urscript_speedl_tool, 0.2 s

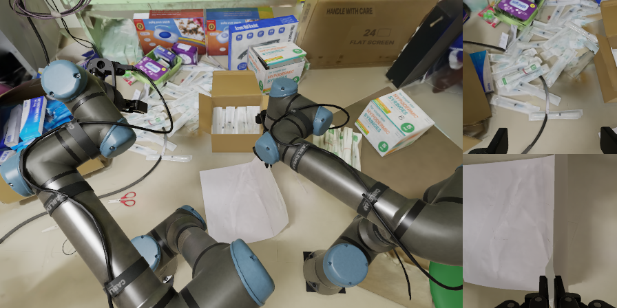R 149 858 443, -2 96 -28, 98 7 18, 8. L -297 638 506, 2 87 49, 100 1 -6, 88. Camera 1064, 2 87 49, 100 -2 0

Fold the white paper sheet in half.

speedl(in_tool([-0.004, -0.044, -0.003, 0.08, 0.00, 0.07]), a=5) # right
rq_move(255) # right
speedl(in_tool([0.000, 0.000, 0.000, 0.00, 0.00, 0.00]), a=5) # left
rq_move(0) # left
